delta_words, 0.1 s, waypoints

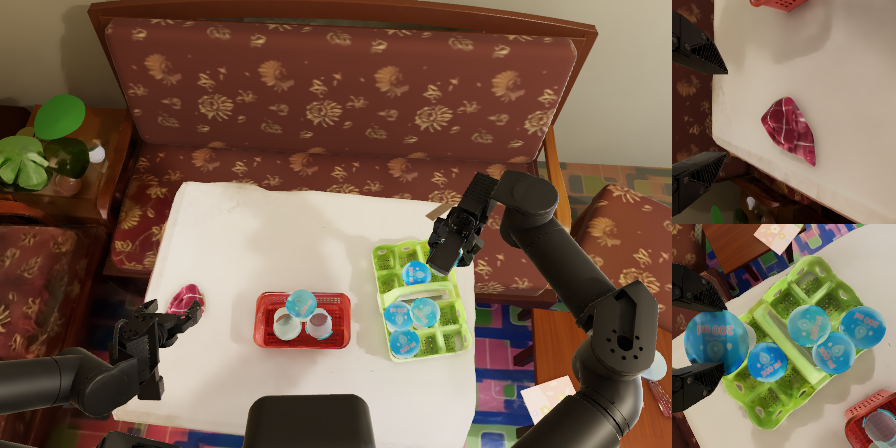R 245 1022 436, 1 100 -1, -83 1 55, 54. L -359 1078 336, 1 77 64, -100 -1 2, 85. Camera 1220, 0 90 45, 100 0 0

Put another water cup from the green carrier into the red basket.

R left 41 up 23 near 9 ccw 1 close 10 L away 1 tipaway 0
